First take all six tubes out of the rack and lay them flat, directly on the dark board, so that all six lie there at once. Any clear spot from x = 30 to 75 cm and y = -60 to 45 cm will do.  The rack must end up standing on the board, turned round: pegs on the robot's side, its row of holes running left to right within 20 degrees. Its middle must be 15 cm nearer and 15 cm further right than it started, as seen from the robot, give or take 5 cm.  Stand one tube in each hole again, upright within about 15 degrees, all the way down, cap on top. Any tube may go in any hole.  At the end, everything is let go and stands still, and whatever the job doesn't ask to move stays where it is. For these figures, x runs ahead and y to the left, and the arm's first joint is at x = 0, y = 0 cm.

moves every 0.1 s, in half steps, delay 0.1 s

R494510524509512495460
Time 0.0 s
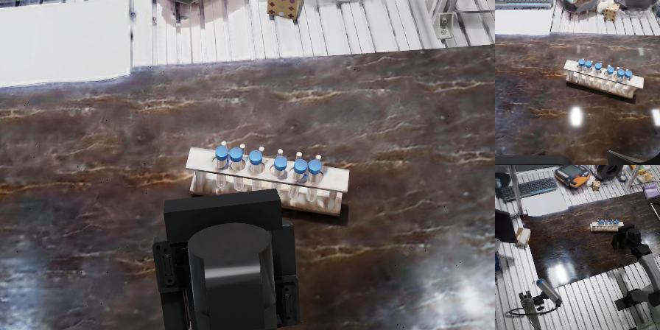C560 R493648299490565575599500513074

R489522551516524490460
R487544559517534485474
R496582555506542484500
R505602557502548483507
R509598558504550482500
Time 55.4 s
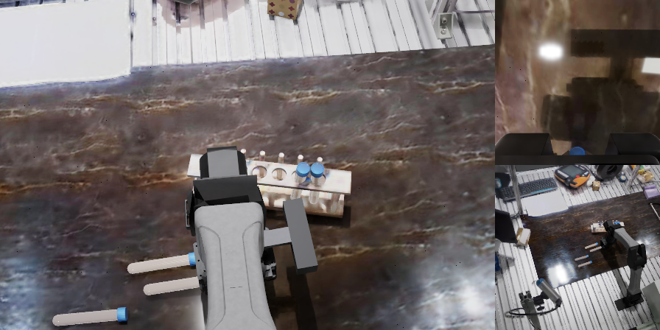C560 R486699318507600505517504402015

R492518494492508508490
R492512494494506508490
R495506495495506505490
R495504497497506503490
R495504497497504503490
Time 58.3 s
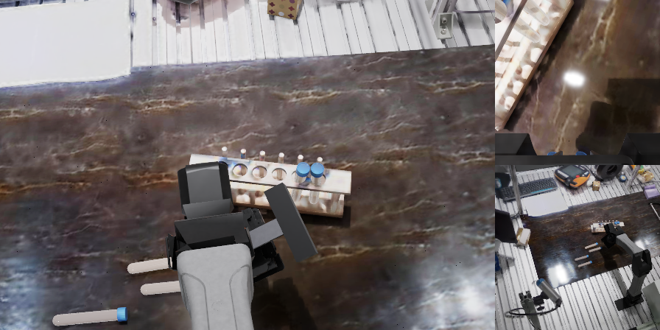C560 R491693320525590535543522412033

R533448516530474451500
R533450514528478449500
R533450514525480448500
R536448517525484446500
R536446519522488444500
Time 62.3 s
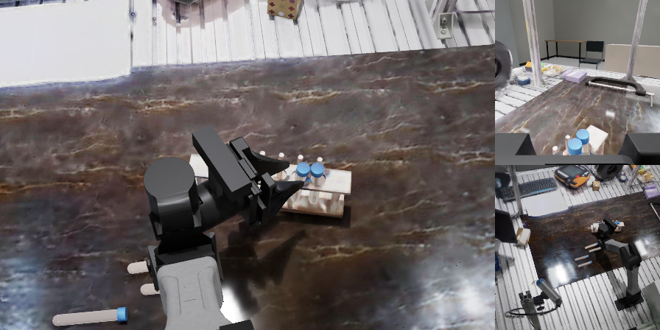C560 R517675349585502552552500415033

R519508518
R519508518
R514506515
R509504512
R507502511
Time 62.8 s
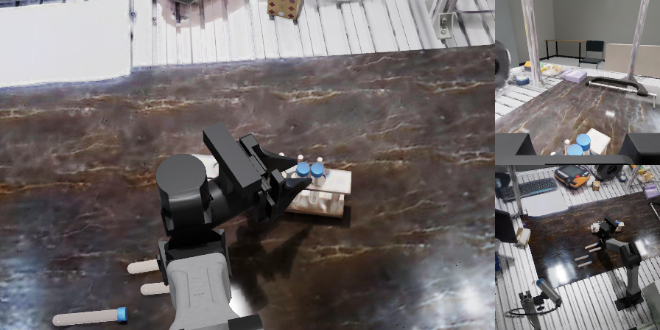C560 R520676350585503552552500415033

R505502509
R504502507
R503502503
hold
hold
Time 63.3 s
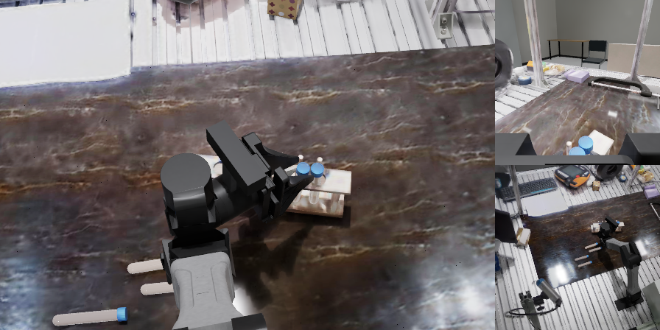C560 R521677352584503554554500416033

hold
hold
R499500498501500502467
R499500498501500502467
R500500500501500502482
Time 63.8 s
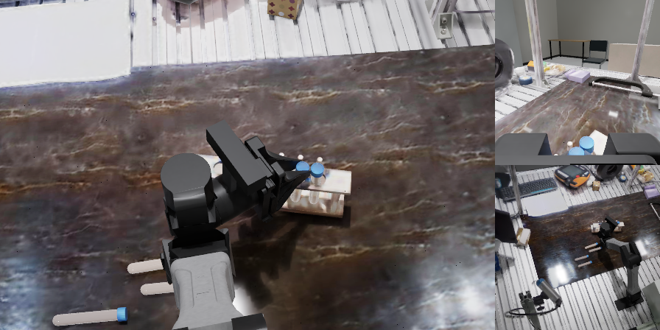C560 R520677352584503554554500416016

R501500498500502500485
R501500498500502500485
R501500498500500500485
R501484496
R502468493
R502442491506500500490
R503418487511500503490
R504392484518500504490
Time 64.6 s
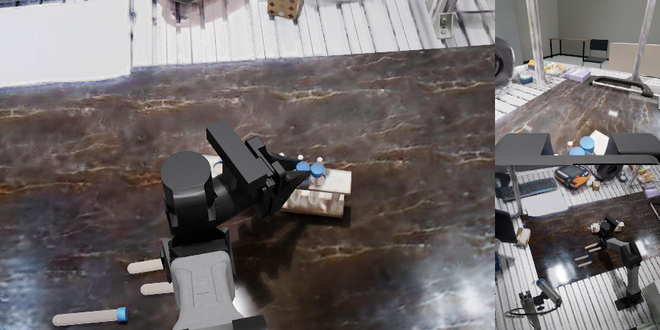C560 R520676352584504555555498416015

R504370482524500504490
R504364476524502504490
R505372472521502503490
R499392473514496507490
R495406472508490508490
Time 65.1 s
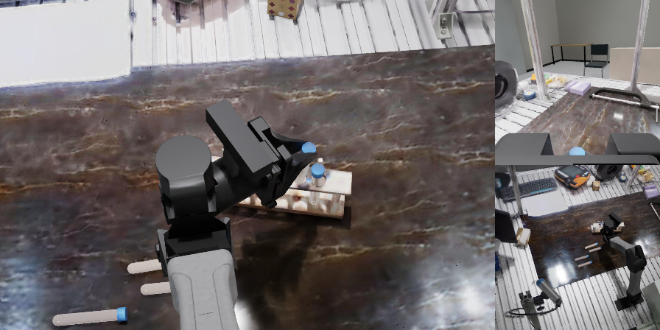C560 R521659349583501555555505417015

R484436471507480517490
R473462470505472526490
R466492466503468534490
R462516465501468541490
R458532466496472547490
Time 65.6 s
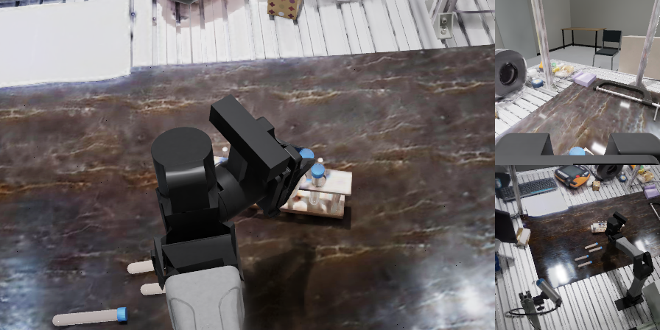C560 R518655342576515564564504423015

R453534465494476549490
R451532465496482553490
R451526463496486555490
R451524465496492555490
R452518467496496555490
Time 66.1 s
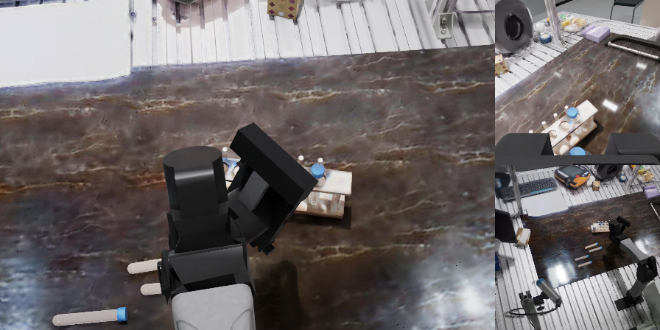C560 R511667333560546566570510429015

R449514472496500555490
R450506474496504553490
R449500479497508552490
R449506479495510551490
R449514479491514550490
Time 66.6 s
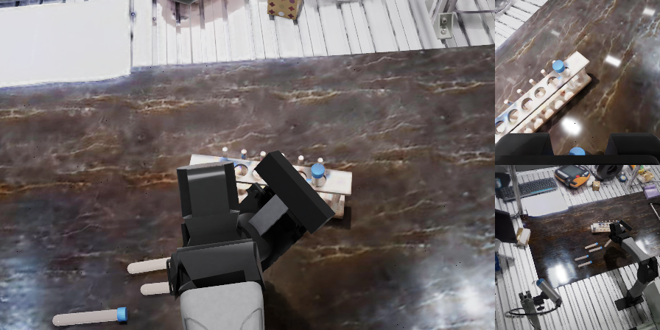C560 R504677323544571554563518425015

R450522476488516549490
R449530479485518545490
R450540474481520544490
R451544472478522541490
R451542472478526541490
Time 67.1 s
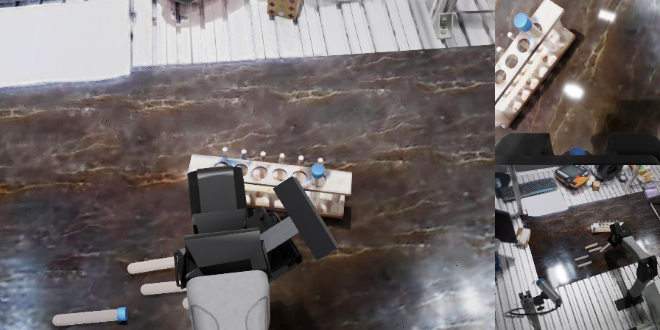C560 R497683315529588537549520415015

R452540474477528539490
R452538474477530537490
R456538476476530535490
R462534481479530530490
R471522491486522524490
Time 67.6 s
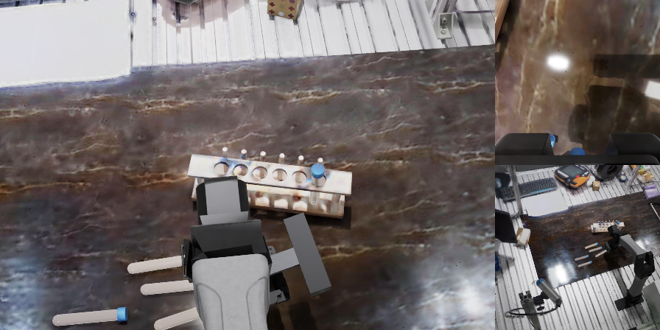C560 R490693306514598514529510405015

R477518500491518519490
R484518502493514514490
R488520503492512510490
R490520501494508508490
R490518503496508507490
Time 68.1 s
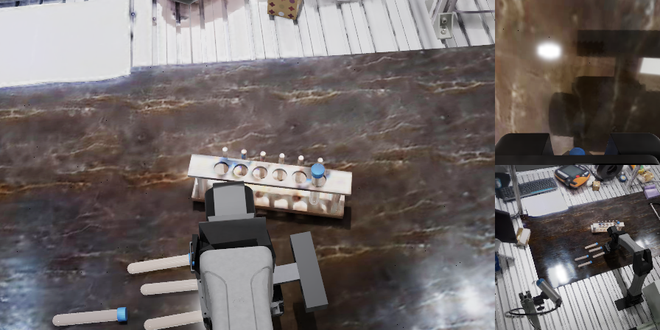C560 R487698305506600506518505402015

R492514502496506507490
R494516500494506508490
R494518500496506507490
R494510502497504505490
R494504502
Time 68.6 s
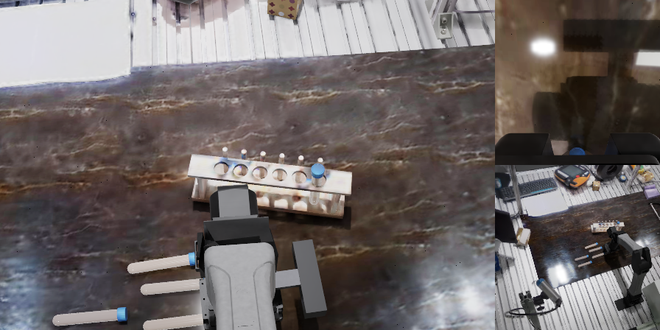C560 R487701305503600501514501401015

R495504503
R495502503
R497502505
R497502505
R497502503
hold
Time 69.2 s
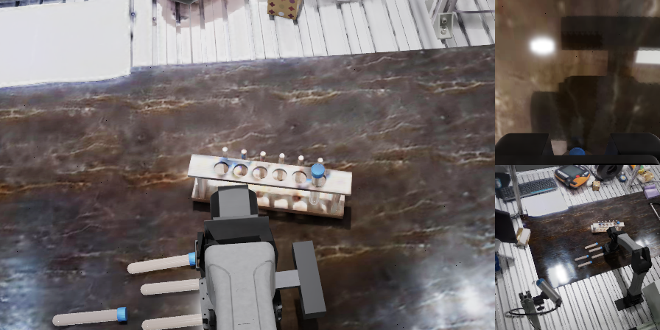C560 R486702305502600500513500401015

hold
R498502501501500502518
R498500501500500500518
R500502500500500500517
hold
hold
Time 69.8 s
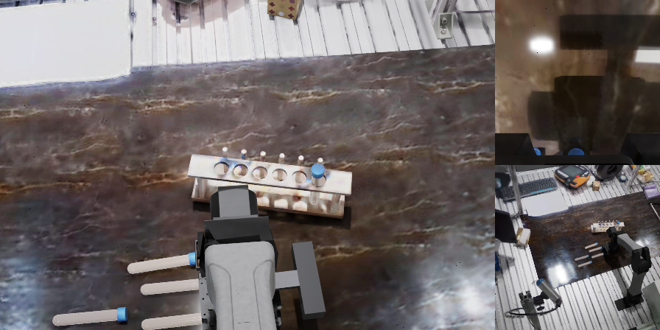C560 R486702305501600500513500401033

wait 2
R503470505511492495500
R509444510520482489500
R515438517528474482500
R519434524539466475500
R524442527542462470500
R526460514534462466500
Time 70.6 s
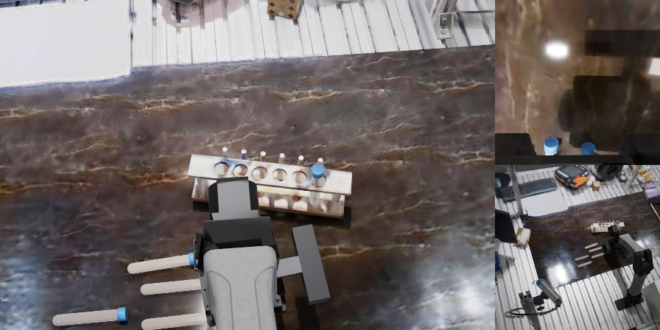C560 R488695310506599515521514403033

R530474504527462462500
R533478506527464460500
R533474506528466457500
R533468508527468455500
R535468507526470452500
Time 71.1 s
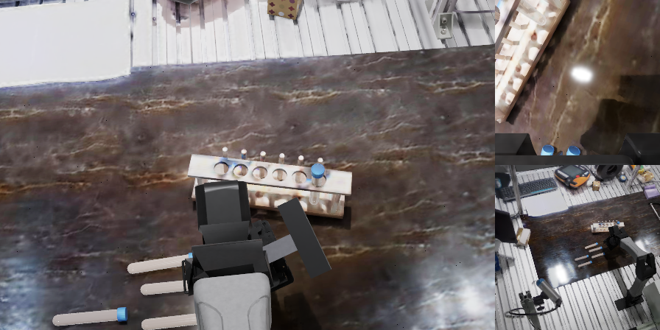C560 R492691317518590540544529415033

R537468507526472452500
R538472504523476448500
R538472502523480446500
R536470505522482444500
R538470502520486445500
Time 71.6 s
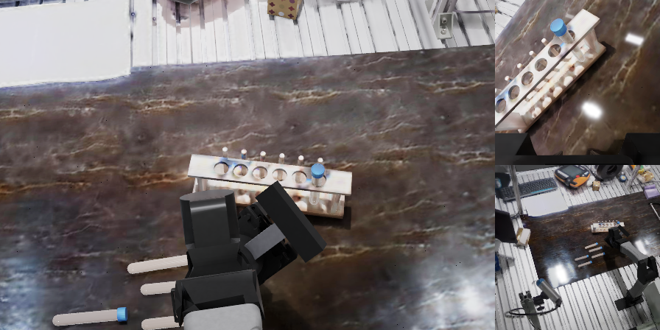C560 R497686324532572562563533430033

R545466507520490443500
R551462513520494443500
R554460517517498441500
R557462518513502441500
R557474518509508440500
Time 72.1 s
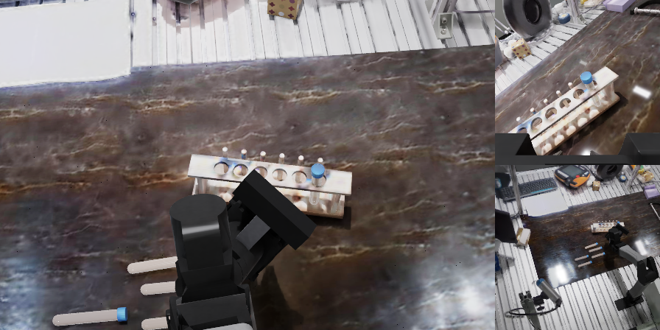C560 R503679332544547577575529440033

R556492514503514441500
R545518496491512453500
R541522491489516457500
R536512496494518460500
R535510499495518464500
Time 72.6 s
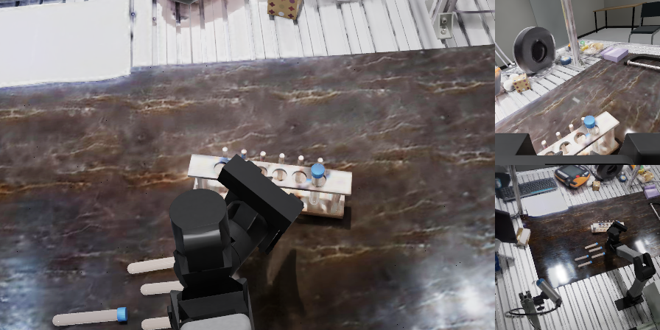C560 R512671341558518579578517439033

R525516491488514472500
R521512492490512478500
R518504499495512481500
R517504502497512482500
R516506504498512484500
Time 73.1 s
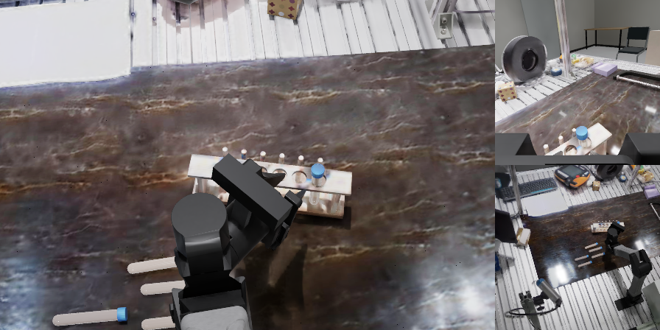C560 R516672343565510575575507434033

R516502506498512486500
R514498507498512486500
R514496505499510488500
R510496499497508490500
R508498498496506493500
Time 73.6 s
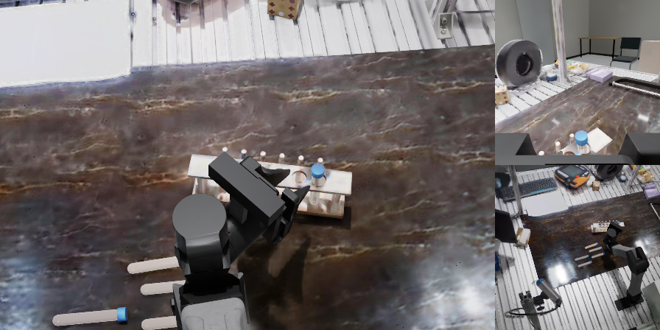C560 R517673345568504573573504431033

R507496496498506494500
R505494497499506496500
R505496497499506496500
R505496497497506497500
R503498497
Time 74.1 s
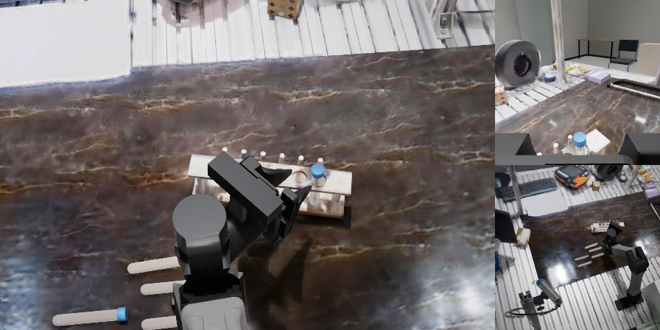C560 R518673345570503572572502430033

hold
hold
hold
hold
hold
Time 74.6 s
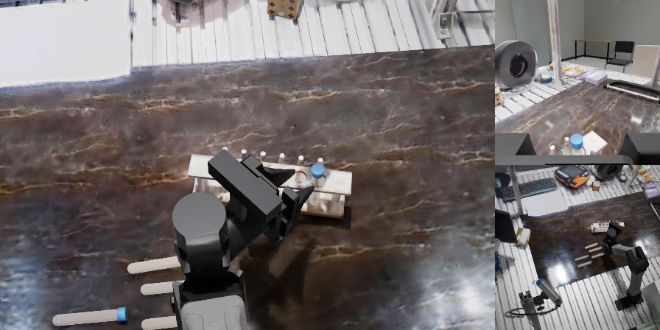C560 R519673345571503570570501429033

hold
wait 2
R511506511
R520510520
R523514523
R523510517
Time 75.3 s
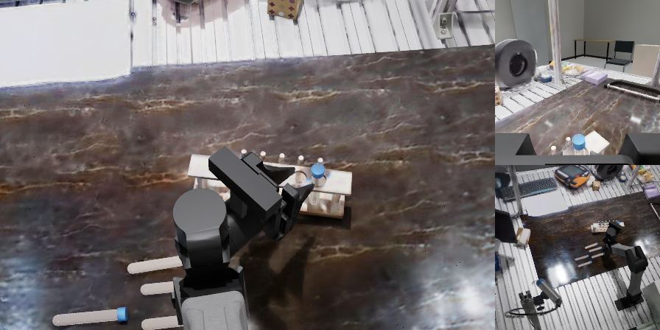C560 R520674346572503570570500428033

R519506516
R515502517
R515502519
R517504518
R517504516
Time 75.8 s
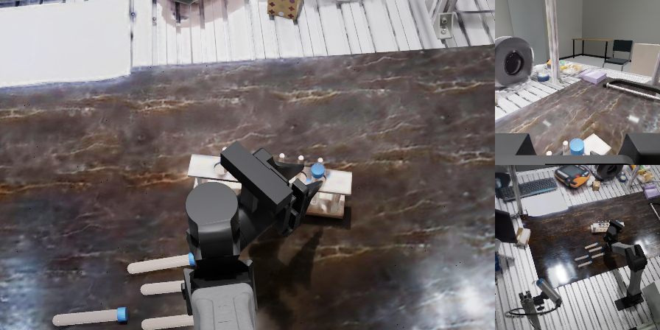C560 R522676348572504569569500428033

R517504516
R514502513
R511500510
R506498509
R504498507
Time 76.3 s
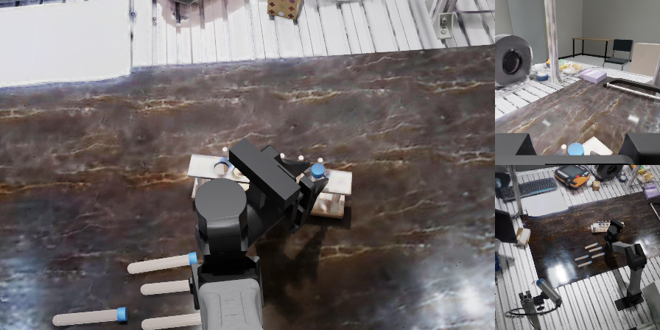C560 R525677350572504569569499428033

R504498507
R505498505
R503498503
hold
hold
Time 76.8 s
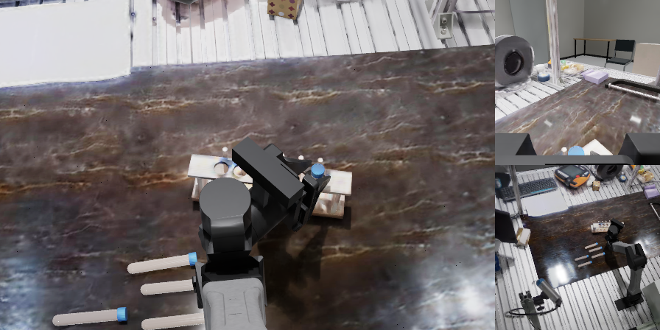C560 R525677351571504570570500429033

hold
hold
R499500498500500500467
R499500498500500500467
R499500498500500500482
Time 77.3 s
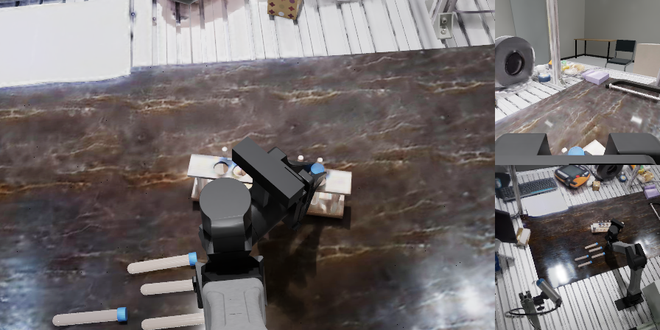C560 R525677351571503570570500429017

R501500498500500500485
R499502498500500500485
R499502498500500500485
R501486496
R500470494502500499490
R502444491506500500490
R501418487511500501490
R502392483515500500490
R503372481521500501490
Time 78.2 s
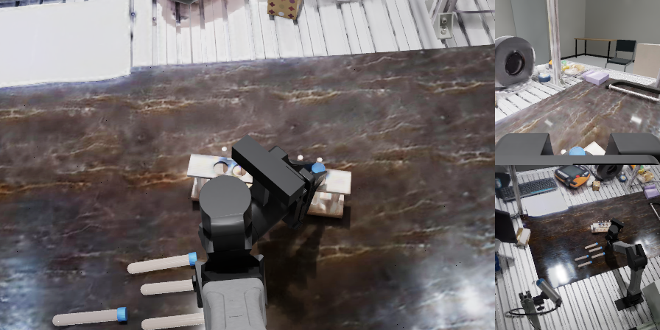C560 R525674351571503570570500429016

R503370474521500501490
R503378472519500501490
R498396469510500506490
R494412471503500510490
R485438467501500520490
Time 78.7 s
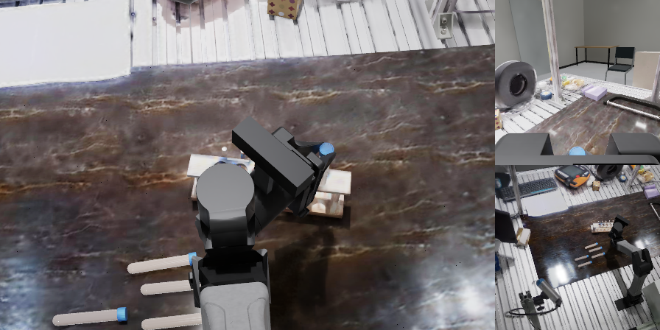C560 R526657347571501571570503429016

R476454463506500529490
R466472457506500538490
R460482457507502542490
R452486459508502545490
R445486463511502549490
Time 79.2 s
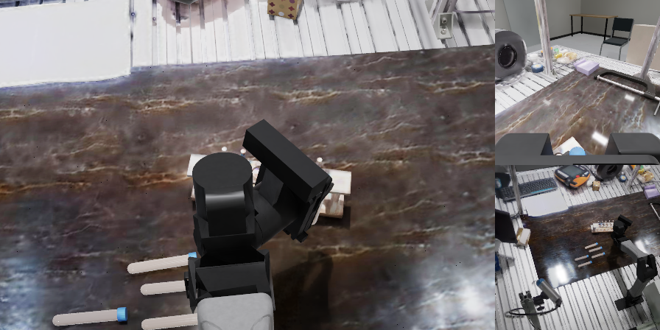C560 R524662337571524566568500427016

R445484465511504551490
R443486466510506553490
R441490466509508556490
R439494467507508556490
R437498467507510556490
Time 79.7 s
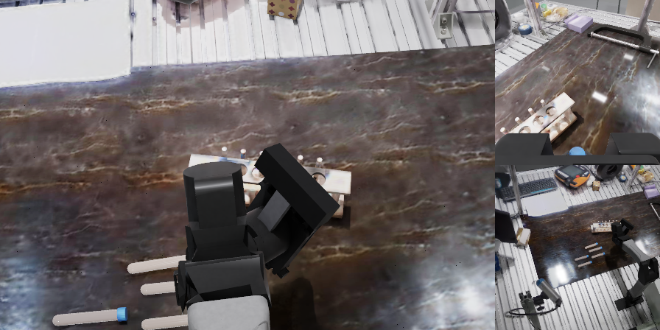C560 R517670327565548558564506423016

R437500467504512555490
R437502465500514556490
R439504465500514554490
R439508465498516554490
R440514460493516552490
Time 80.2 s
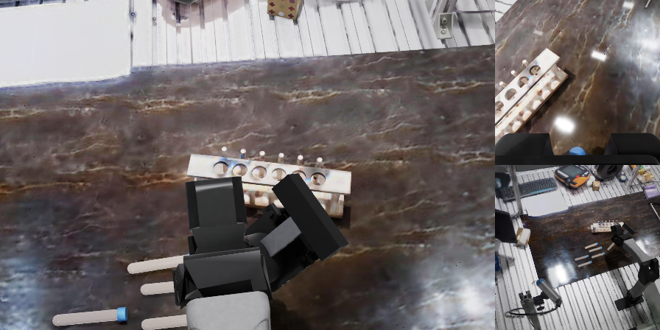C560 R509678316552572546554514417016

R443518457491518552490
R445522457489522551490
R450528451484524548490
R450536445479524547490
R451546441475524546490
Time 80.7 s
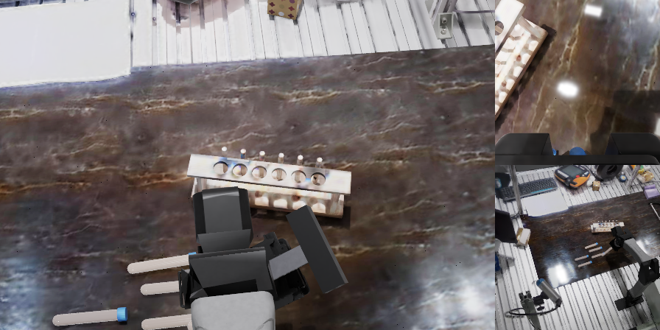C560 R498684307530590531539518410016

R451556434471524545490
R463546446476518533490
R466544449475518531490
R471540452475520530490
R475540453474518526490
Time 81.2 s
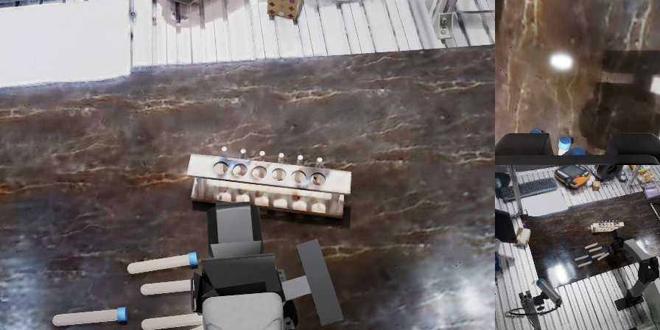C560 R492691300512598517526514404016

R481542460477516523490
R485538469482514517490
R490534472483512515490
R492530477487510512490
R493528481488510509490
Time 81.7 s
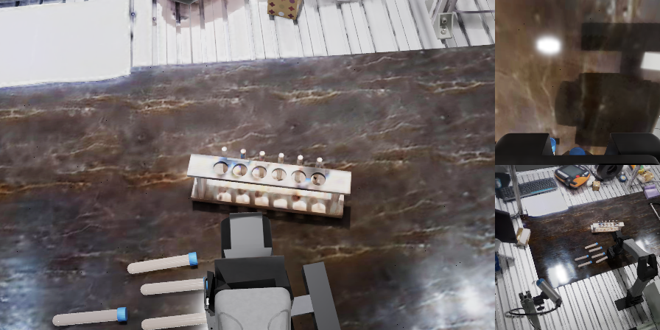C560 R489696296502600507519506402016

R495528481490508509490
R495528481490508509490
R497526480489508507490
R497520482491508505490
R498514484493506504490
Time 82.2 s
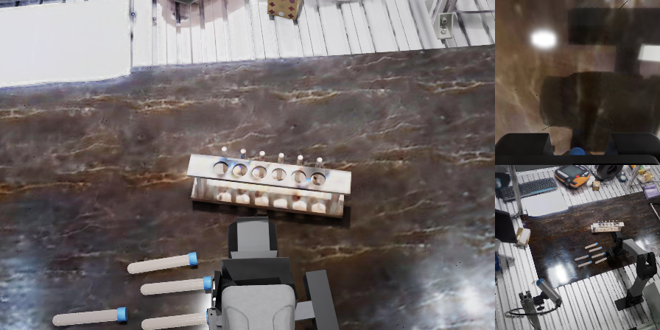C560 R488700295497600503516503401016

R498510484495506503490
R500510484494506502490
R500510484494504502490
R500510484494504502490
R501508487
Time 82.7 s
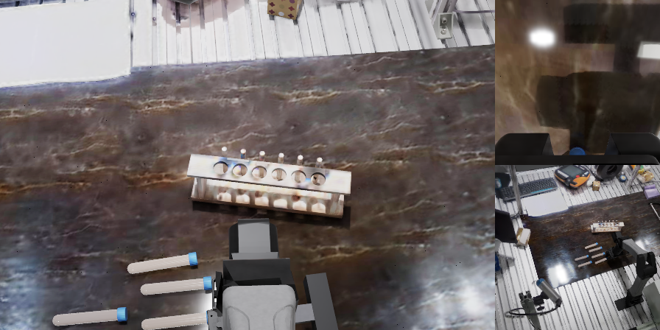C560 R488701294496600501515502401016

R500504494
R500502494
R500502494
R501502496
R501502496
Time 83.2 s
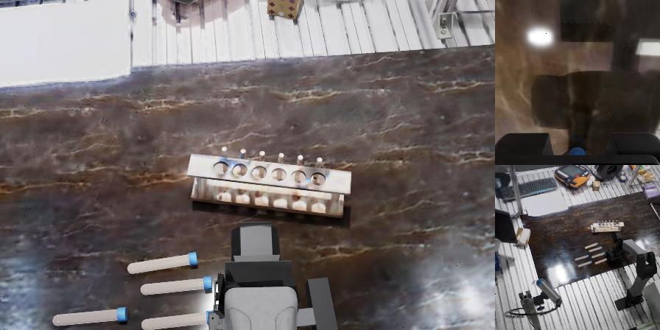C560 R488702294495600501513501401016

R501502496
R501502496
R501502496
R501502496
R501502496
R501502496
R501502496499500498518
R499502496499500498518
R501502496499500498517
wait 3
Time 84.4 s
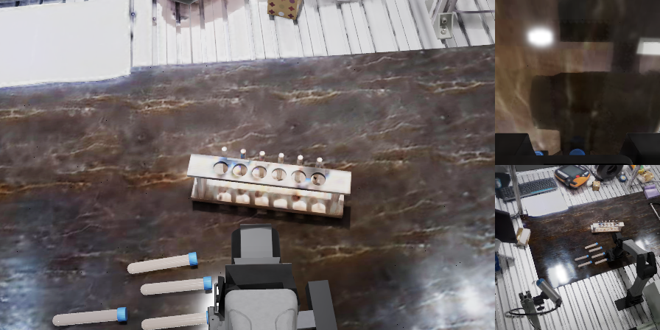C560 R488702294495600501512501401034

R500470508510500499500
R500444516520500499500
R503430528521488501500
R506420546521476503500
R507430573519462503518
R514440598524454504518
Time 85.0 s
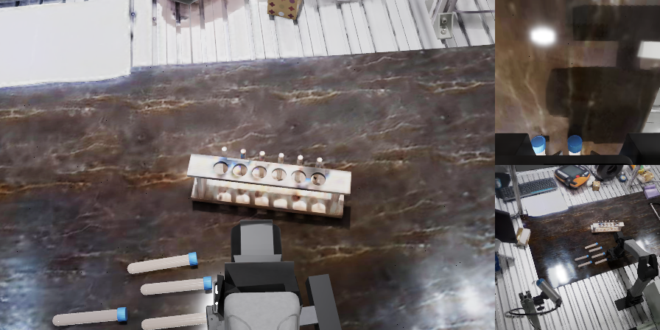C560 R488697293495600502516503401033

R517458601519450503508
R517468593514446505500
R517466593514444505500
R516464597518444506500
R511470572521420503500
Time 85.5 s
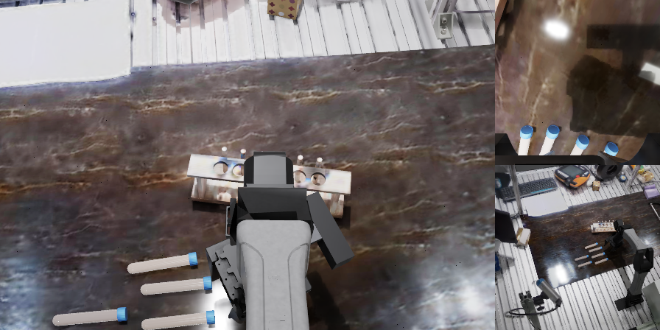C560 R492689310493599508546510412052

R506478544522396496500
R502486522521376492500
R501488518522364490500
R494490518522358490500
R493490519522356488500
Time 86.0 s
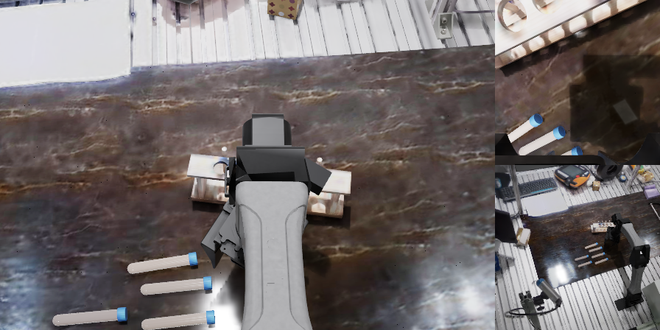C560 R494687315491599510590513458052

R495492520522356488500
R499492521524356487500
R500490523524358487500
R501490518521358486500
R500488516523358486500
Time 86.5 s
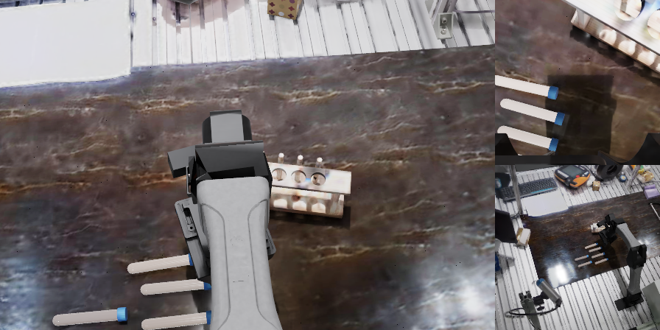C560 R494688314489599509590506543052

R499480521526356487500
R502448545535388501500
R505424571540420516500
R502412586541446528500
R507404595543460536500
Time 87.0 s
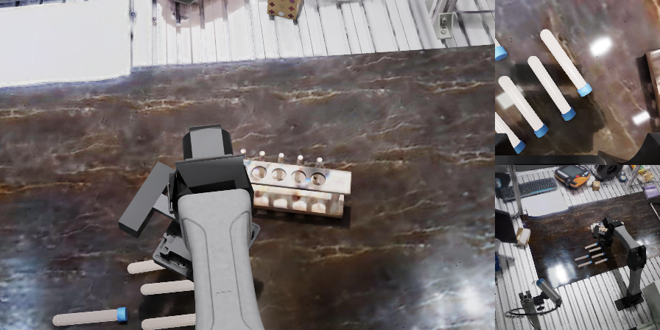C560 R495690314486599507544500590052

R507412595541464539500
R501428591538464540500
R495452590536464540500
R495472590536466540500
R492484564527474530500
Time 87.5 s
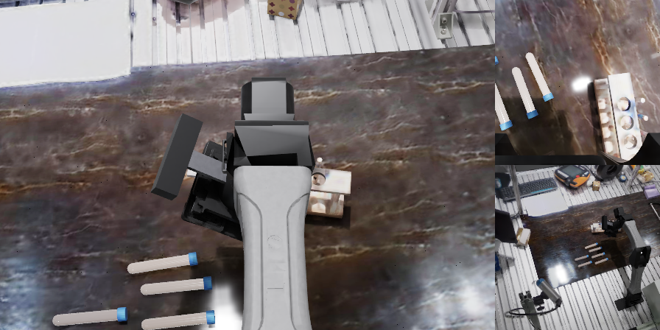C560 R499676332461589524526485595052

R492482562528476528500
R493478566532478527500
R496476571534480526500
R500480554524486520500
R500482548521488517500
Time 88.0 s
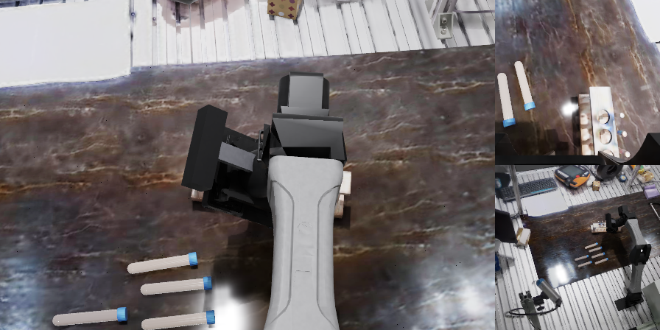C560 R499677340445579529518478596052

R498480546523488515500
R500480546523488515500
R504482545523490515500
R506482544520492513500
R507482542520492513500
